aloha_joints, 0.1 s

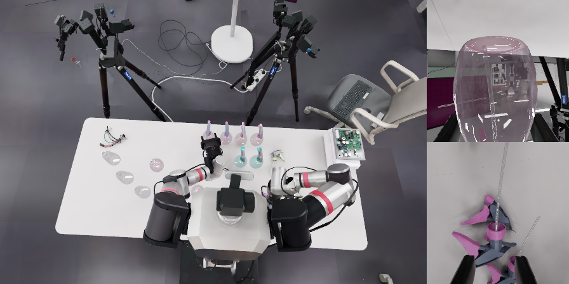R joints -64 -74 99 -126 125 -61 -87, 116 -269 117, -24 -11 -96, -95 22 21, 39. L joints -48 10 -63 -57 138 -68 -20, 466 102 108, 87 27 -42, -29 96 0, 69. Camera -6 52 1386, 32 2 -95, 5 -100 0
[-0.843, 0.181, -1.092, -0.987, 2.407, -1.190, -0.356, 0.79, -1.113, -1.286, 1.735, -2.208, 2.174, -1.072, -1.518, 0.44]

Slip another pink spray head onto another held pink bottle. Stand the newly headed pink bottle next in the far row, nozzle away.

[-0.841, 0.180, -1.091, -0.986, 2.405, -1.193, -0.356, 0.33, -1.113, -1.286, 1.735, -2.208, 2.174, -1.072, -1.518, 0.43]
